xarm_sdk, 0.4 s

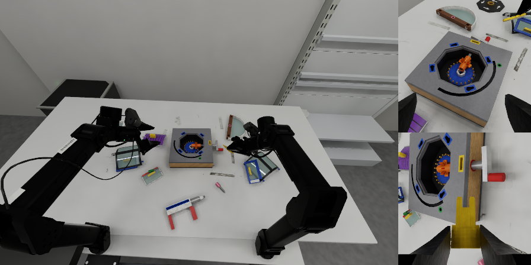R 352 -188 137, 23 65 -73, 9 -76 -65, 29. L 354 144 215, 43 -73 -54, -86 -51 0, 87. Camera -59 -33 739, 64 -1 -77, 2 -100 3
right.set_servo_cartesian([351.9, -188.0, 137.4, -138.2, -13.5, -5.1])
right.set_gripper_position(283)
left.set_servo_cartesian([353.7, 143.7, 214.9, 179.5, -57.6, -58.9])
left.set_gripper_position(842)

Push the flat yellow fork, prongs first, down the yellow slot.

right.set_servo_cartesian([376.6, -174.9, 145.2, -137.4, 2.8, -17.7])
right.set_gripper_position(0)
left.set_servo_cartesian([353.7, 143.7, 214.9, 179.4, -57.6, -58.9])
left.set_gripper_position(847)
